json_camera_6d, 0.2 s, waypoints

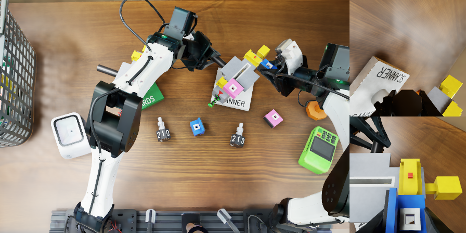R 268 -137 840, -58 -37 72, 70 -68 22, 34. L 121 -185 911, 72 0 69, 51 -68 -53, 20. Camera 906, -1 -30 -95
{"right": {"position": [0.268, -0.137, 0.840], "rotation": [-0.412, -0.635, -0.653, 0.699, -0.680, 0.221], "gripper": 0.034}, "left": {"position": [0.121, -0.185, 0.911], "rotation": [-0.468, -0.734, 0.493, 0.509, -0.680, -0.528], "gripper": 0.020}}

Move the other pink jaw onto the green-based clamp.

{"right": {"position": [0.268, -0.139, 0.838], "rotation": [-0.414, -0.629, -0.658, 0.699, -0.683, 0.213], "gripper": 0.023}, "left": {"position": [0.122, -0.185, 0.911], "rotation": [-0.468, -0.733, 0.493, 0.509, -0.680, -0.528], "gripper": 0.014}}
